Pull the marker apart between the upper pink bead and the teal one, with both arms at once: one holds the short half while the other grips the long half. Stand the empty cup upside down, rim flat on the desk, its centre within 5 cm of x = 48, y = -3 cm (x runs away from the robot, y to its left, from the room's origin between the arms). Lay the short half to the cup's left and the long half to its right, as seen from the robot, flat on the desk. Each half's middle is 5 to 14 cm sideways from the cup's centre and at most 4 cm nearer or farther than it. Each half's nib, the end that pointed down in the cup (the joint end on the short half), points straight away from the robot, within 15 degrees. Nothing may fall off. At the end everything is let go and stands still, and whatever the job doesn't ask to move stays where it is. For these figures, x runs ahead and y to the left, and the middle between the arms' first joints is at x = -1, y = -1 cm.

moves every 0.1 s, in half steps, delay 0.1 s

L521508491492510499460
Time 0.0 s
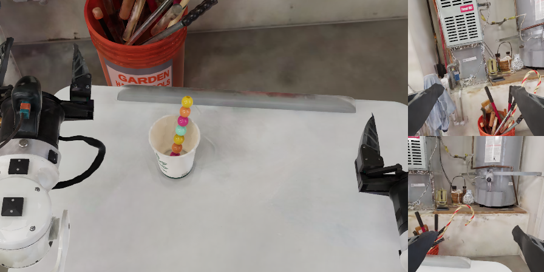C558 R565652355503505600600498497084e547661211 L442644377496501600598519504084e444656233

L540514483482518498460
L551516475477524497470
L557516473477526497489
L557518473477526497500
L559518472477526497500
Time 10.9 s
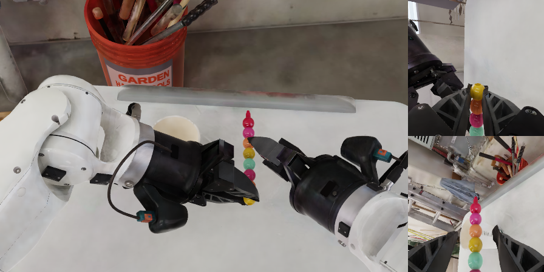C558 R515660348443538573553584499038e564658224 L513662330582558498442582501012e420628263

R489504511e519494510
R491506511
R491506511
R492506513
R491506511
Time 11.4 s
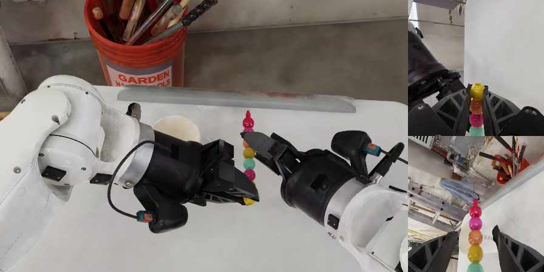C558 R513661350443538573553585499038e566657226 L513662330582558498442582501012e420628263

R493502507502500502462e507496505
R496500502502500502462e508498503
R500502500500500500475
R498500500500500500487
R498500500500500500487
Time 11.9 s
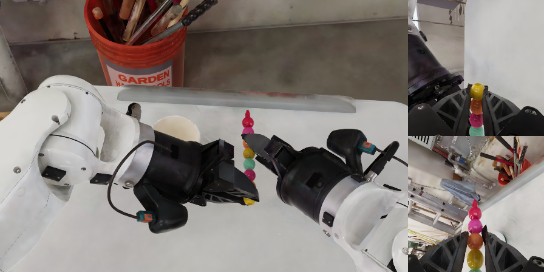C558 R512662351442536573553585499014e567657228 L513662330582558498442582501012e419628263

R500500500500500500487
R500500500
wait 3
R499500506 L499500494
R500500512 L501500490
R502500516 L500500486
R502500518 L500500484e480486499
R499500510 L499502490e480480501
R497498510 L497504490
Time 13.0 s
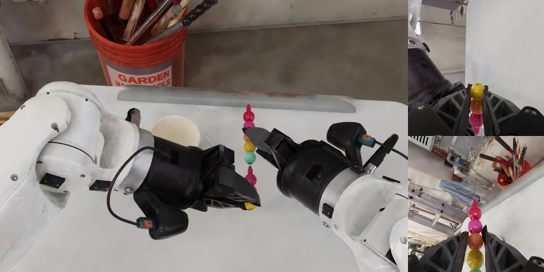C558 R512662354443537573553585499014e566656230 L513662328582557498443582501012e417627263

R498500512 L501500490
R499498510e509494511 L499500492
R498498502e509496507 L499502494e492492499
L500502496e492492501
hold
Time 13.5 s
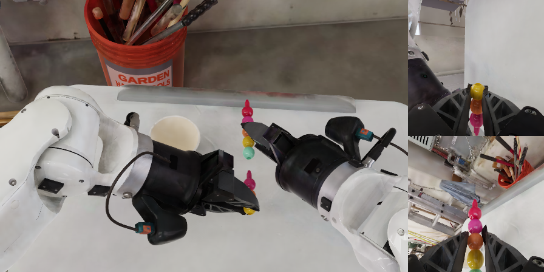C558 R512662356443537573553585499014e568655231 L513662326582558498442582501012e415625263

hold
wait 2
R511512489500500486490 L486514502501500512490
R519526477498500472490 L472526503501500526490
R527536470497500462490 L464530504502500536490
R526538466499500460490 L464530504503500538490
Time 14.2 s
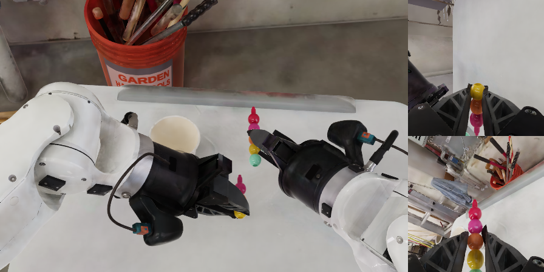C558 R515665354448544573563577498014e569655230 L509666326574567499433574501012e414622264

R526536465499500460490 L462530505503500538490e499460522
R524538463499500460490 L462532505503500538490e503460524
R526538465499500462490 L460532505503500538490
R526540465499500462490 L462532505501500538490
R526540465497500460490e527492491 L466532504501500538490
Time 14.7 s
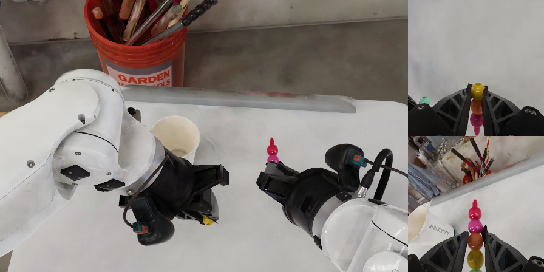C558 R523674346468559574586550497014e574655226 L499675327547588500412547501012e415614269

R524538463497498460490e525492493 L467532506503500538490
R526534466499498460490 L466532504503500538490
R526534466499500460490 L464532504501500538490
R522540469498500464490 L468534506500500534490e531474524
R515538474498498472490 L474534505501500526490e527472521
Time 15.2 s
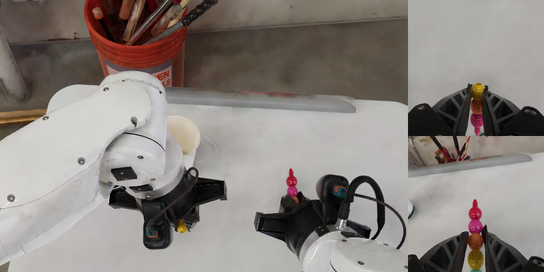C558 R530683338491568573598517496014e579654224 L489684328515599501401515501012e422611274

R513536478499500478490 L477530507503500522490
R510526485498500486490 L484518504502500514490
R505524491499500494490e512494502 L496516502501500506490
R508522497e515492504 L498518502e509486507
R506522497500500496490 L498520500500500502490e509484509
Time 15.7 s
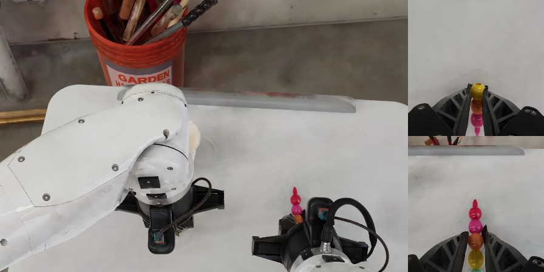C558 R532689334500568573600504496014e580653223 L486690329503600502400503500012e426609277

R502516500 L494514503
R502514500 L499512504
R504514501500500498490 L500516502500500504490
R504516500 L498518498
R502512500 L500514498
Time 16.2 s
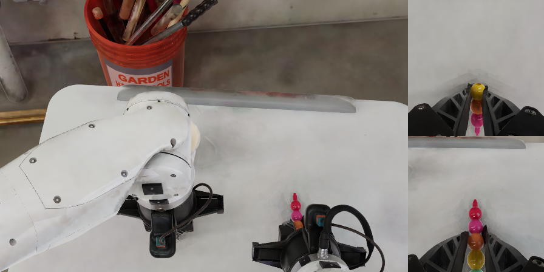C558 R532693334501568573600503496014e581653223 L485693329501600502400501500012e428607278

R502506500500500498523 L498506500500500500524
R502502500500500498523 L500504500500500500524e502490504
R502502500500500498518 L500502500500502500520e502490504
hold
hold
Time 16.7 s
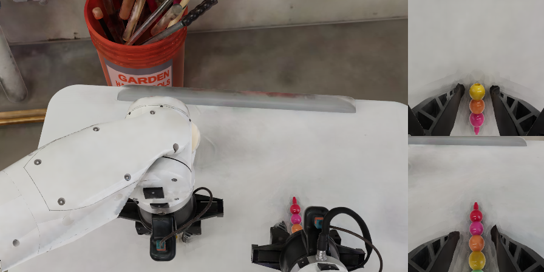C558 R532694334501568573600502497035e581653223 L485694329500600502400500500035e428607278

hold
hold
hold
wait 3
R500494498 L500470502504500500500
R500486496 L501440506508500501500
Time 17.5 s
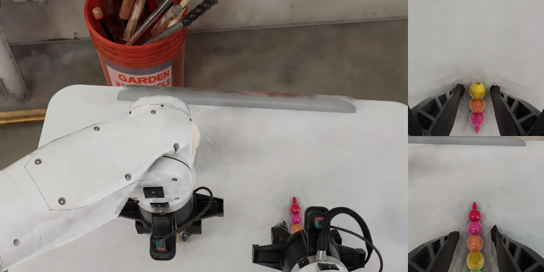C558 R533694334502569573600501496035e581653223 L485694329500600503400500501035e427606278

R497478494 L502430518522502499540
R501474494 L502436528534504498540
R503470490 L499456526538504497535
R504464487 L501468524538504497516
R506462487 L501474520538504497506
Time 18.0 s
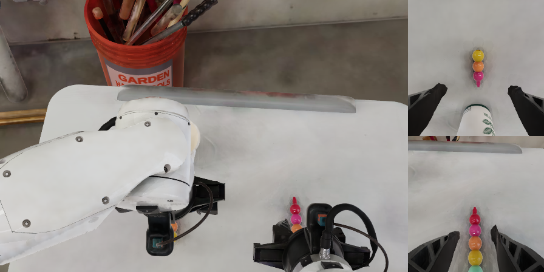C558 R533687332502569573600501497035e582653223 L485679336501595531400500503082e419601276

R509462489 L501478520536504498500
R511464489 L498480518536504498500
R511464491e521488505 L498480518536504498500
R511470491e525486509 L498482518536504498500
R511468495 L498482518536504498500
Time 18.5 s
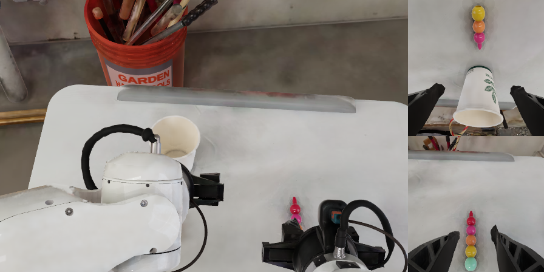C558 R535679329502569572600501496035e584652222 L486672343505578562400501507083e413602272

R505478495 L497490510526504499500
R504486500 L499494504516502500500
R504492498e517488510 L499494506514502500500
R504492498e520486512 L499494508514502500500
R504492500 L496500502508500499500
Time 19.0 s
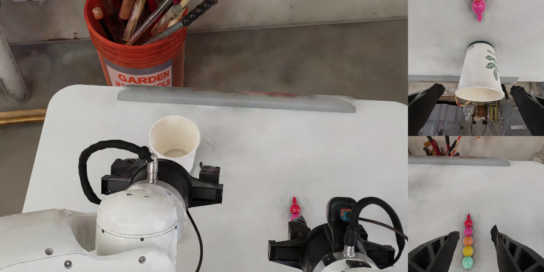C558 R536676328502569573600501496035e587650223 L486668347507565576400500510083e411603271

R500496500 L498502498
L498502496
hold
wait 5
L498516518
L496532535
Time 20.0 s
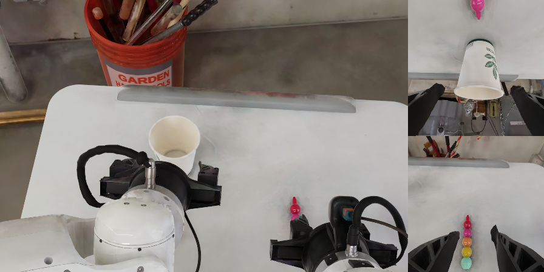C558 R536676328501569573600502496035e588649224 L486669347507564576400500509083e411604270

L495526527
L501522522
L505522526
L503524526
L502516518
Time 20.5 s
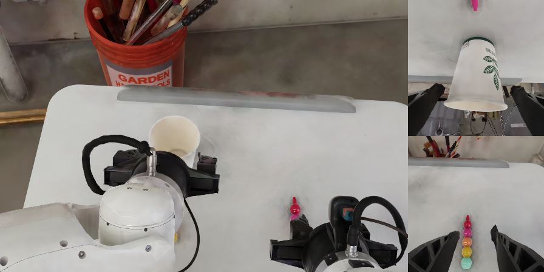C558 R536676328501569573600502496035e588649224 L485676355507564577400500509083e414606272

L504514514
L504512514
L503512512
L503512512
L503512512
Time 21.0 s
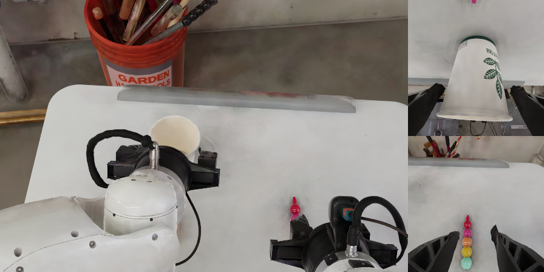C558 R536676328501569573600502496035e588649224 L485678358507564577400500509083e417607273

L503512512
L503508510
L502506504500502500475
L502502500500502500475
L500502500500500502484
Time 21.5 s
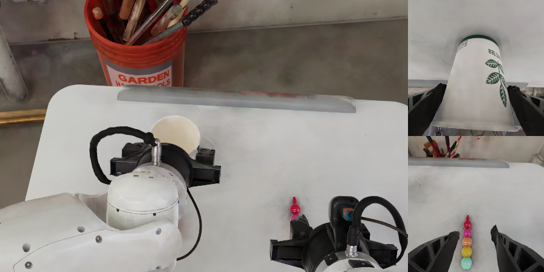C558 R536676328501569573600502496035e588649224 L486680360508564577400500510067e418608273

L498502500498500502491
L502502500498500500491
L502500500500500500491
hold
hold
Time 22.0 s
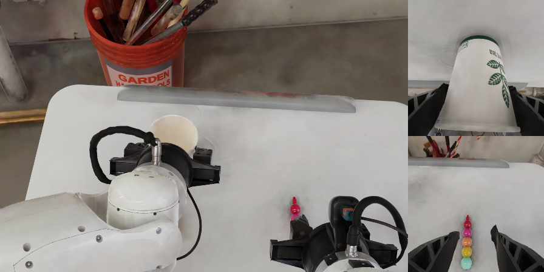C558 R536676328501569573600502496035e588649223 L486680360507564577400500510066e418608273

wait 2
R494494501500500514540 L502472498500500496490
R488490500501500526540 L503442496499500490490
R492488499502502532536 L505432495501498476490
R489492495500502534517 L507444491500498466490
R492490497501502536506 L506468483499498462490
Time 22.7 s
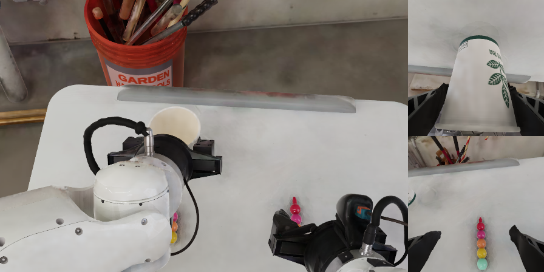C558 R533673328488567573598521497080e590648220 L488671358515564576401511510066e413606271

R492490497501502536500 L506480483499496462490
R494490497500502534500 L505490479497496462490
R492490497500500534500 L508490481497498460490
R492490497501500536500 L506490481497498460490
R494494497500502534500 L504490481497498462490
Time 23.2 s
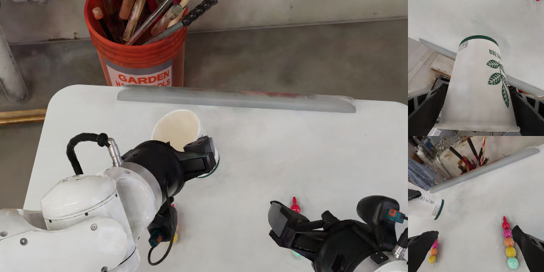C558 R528668328464557574584555499083e593647213 L491667353537555575413549508066e404608263

R494496497498504534500 L506490481497498462490
R492496497499502536500 L504490481497496462490
R492494497501502536500 L504490481497496462490
R494496497500502534500 L506492481497498462490
R490494497499502536500 L506492481497498462490
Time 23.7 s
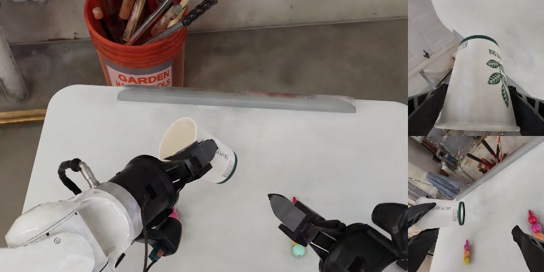C558 R525665327450543575564577499083e592648206 L494664348552542574432573506066e399612256

R490494499499502536500 L504492481497496462490e490530467
R490494499499502536500 L504492483497496462490e492532469
R492496499499502536500e469518478 L504494481497496462490
R492494499501502536500e465518478 L502494484497496462490
R490494497501502536500 L500494484496498464490
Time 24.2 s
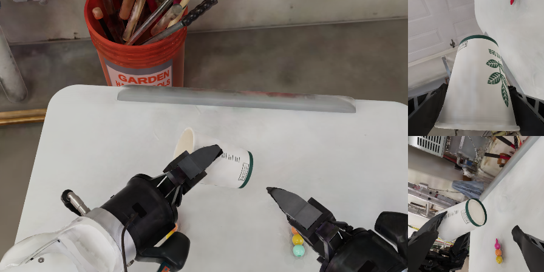C558 R521661327438522575533594500083e587651202 L498660342564521574466594503066e398619250

R496502497499502520500 L499500492497498478490
R496504497498500518500 L501498494500498482490
R494496499499500522500 L503492492499498478490
R494500499499500522500 L503496490497498476490
R496502499500500514500 L501498494498498486490
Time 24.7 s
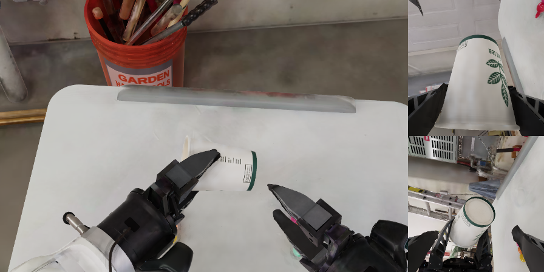C558 R519659327435509575515599500083e582653199 L498659340566510575484599501066e398623247

R496502499498500514500 L501498494498498486490
R492498497499500520500 L503490494499498480490
R494498497499502520500 L505496491499500478490
R496504499497500510500 L501498496499500488490
R498506498
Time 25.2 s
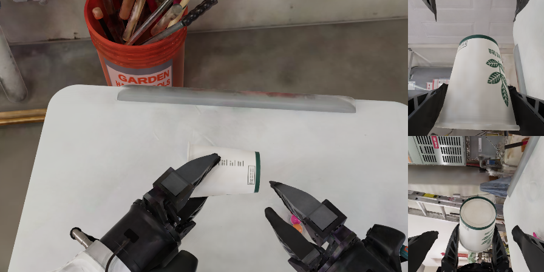C558 R518658327435500576501600500083e579655199 L500658337566500575499600500066e399627245

R498506498 L497496504
R498504498 L496496502
L496498502
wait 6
R490502515500502500500
R478504531502504500500
R483498526
R485494522
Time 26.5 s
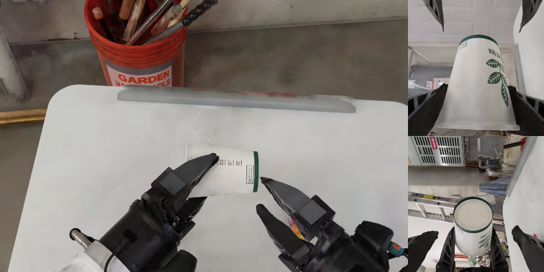C558 R514659330435500576500600500083e576656202 L499658338566500575500600500066e400627245

R485496524
R483498524
R490498517
R492498515
R492498515
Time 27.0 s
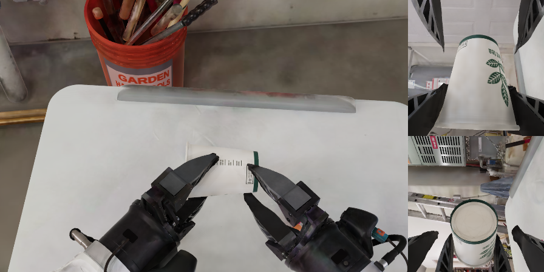C558 R511659334435499576500600501083e574657206 L499658338566500575500600500066e400627245

R492498515
R492498515
R492498515
R494496513
R497498508500502500464
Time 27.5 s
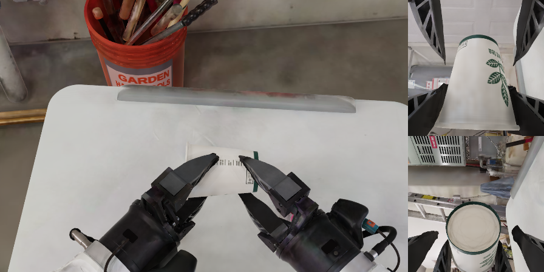C558 R509659337435499576500600501083e572658209 L499658338566500575500600500066e400627245

R500498504500502498464
R502500502500500498477
R502500502500500500491
R502498502500500500491
R502500502500500500491
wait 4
L502498500502500500518
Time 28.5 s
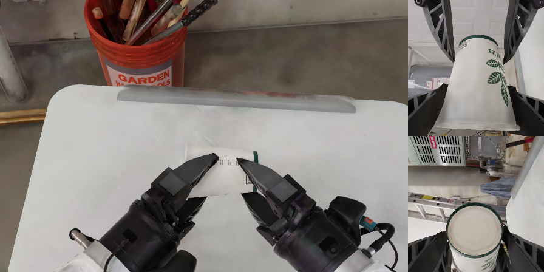C558 R508659337435500576500600500057e572658209 L499658338566500575500600500066e399627245

L502500500500500500518
L500500500500500500513
hold
hold
hold
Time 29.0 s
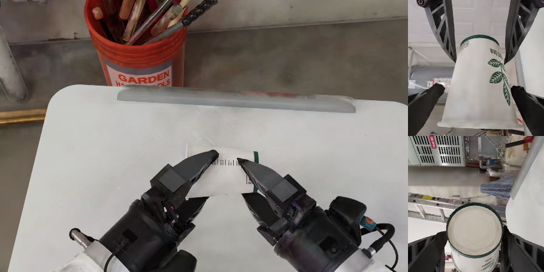C558 R509659337436500576500600500057e572658209 L499658338566500575500600500083e399626244

hold
L486500484
L469500466
R500502500501498490490 L450502454
R500504498503496479490 L443500451
R498500498505496479490 L451500460
R494504497505494477490 L447498466
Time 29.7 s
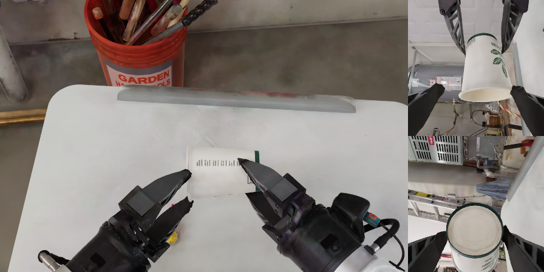C558 R509659338435504576508600502057e574657210 L490657330566499575500600501083e392621238

R493506495505492473490 L439494467
R495504495505494477490 L442494473
R495504495505494475490 L451492480
R493510495506492467490 L452490484
R493506495507490463490 L467494490
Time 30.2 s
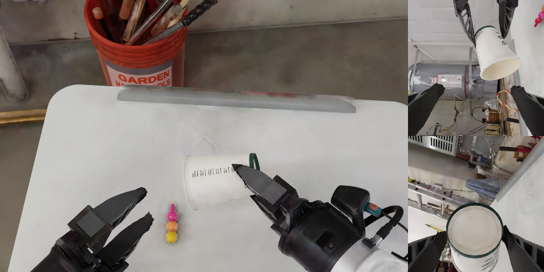C558 R509661337434516573530595507057e578655213 L477655323566499575500600500083e386613231

R493506495507490463490 L487498496
R495506495508490465490
R495506495508490465490
R495508495507490463490
R493506495507490463490
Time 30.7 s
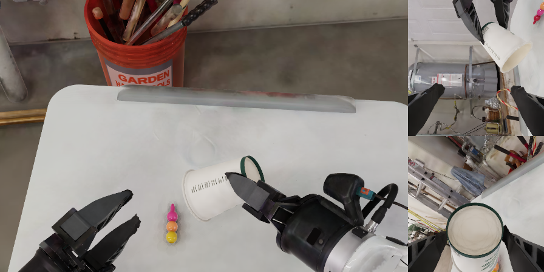C558 R509664336437534570561578517057e584652218 L474654322566500575500600500083e384610229

R495506495508490465490e504494520
R495506495508490465490e501496520
R495506495506492465490
R491504495508492465490
R494506497508490465490
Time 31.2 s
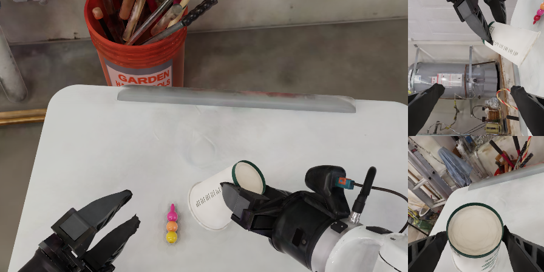C558 R509666336446549569581553525057e585650224 L474654322566500575500600500083e384610229

R495508495508490465490
R498506496507492463490
R495506495507490463490
R491504495508490465490e513476541
R493506495508490465490e515474542
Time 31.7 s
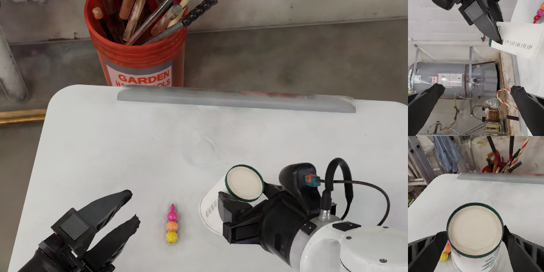C558 R509668335458560568591526533057e586648230 L474654322566500575500600500083e384610229

R496518497508490465490
R496528497506492467490
R495524495503496479490
R494520497501498492490e515478520
R498520498e523474519
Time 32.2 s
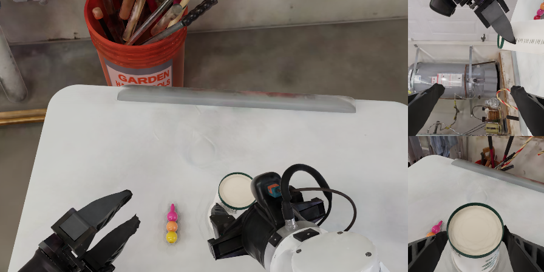C558 R507673334468565569592503539057e587644236 L474654322566500575500600500083e384610229

R506520501
R502520500
R500520498
R502520498500498498490
R501520496e509488509
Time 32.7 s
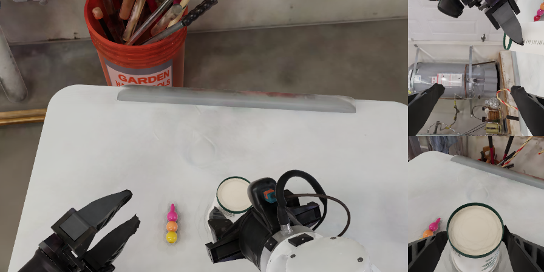C558 R508676334469565570592502539057e590642238 L474654322566500575500600500083e384610229

R502516498e509488509
R502508500
hold
R502504498
hold
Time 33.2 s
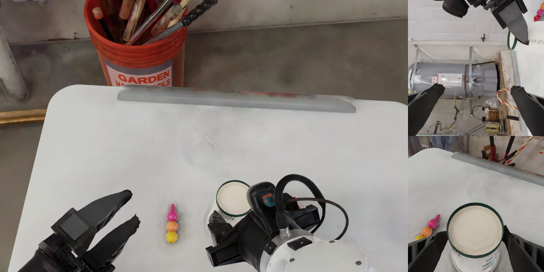C558 R508678334469565569592501540057e591640239 L474654322566500575500600500083e384610229

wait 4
R500500500500500498528
R500500500500500498528
R498500500500500500520
hold
hold
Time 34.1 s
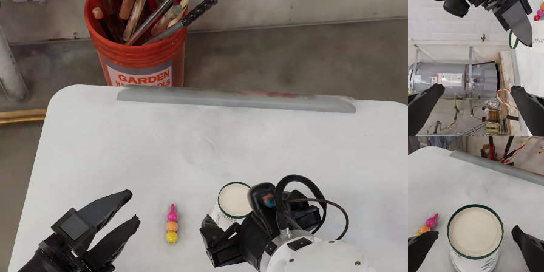C558 R509678334470565569592500540083e591640239 L474654322566500575500600500083e384610229

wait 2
R504482487
R511464476
R518440464
R523430457
R520436463e533472494
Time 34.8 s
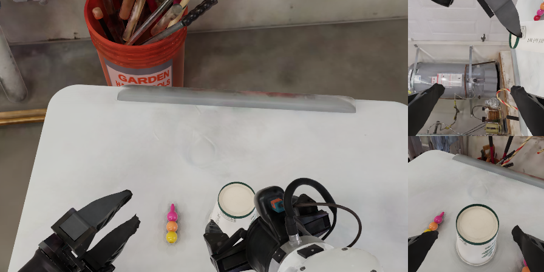C558 R510671328470566569592501540084e594639237 L474654322566500575500600500083e384610229

R517448472e532468502
R510468487
R503486496
hold
hold
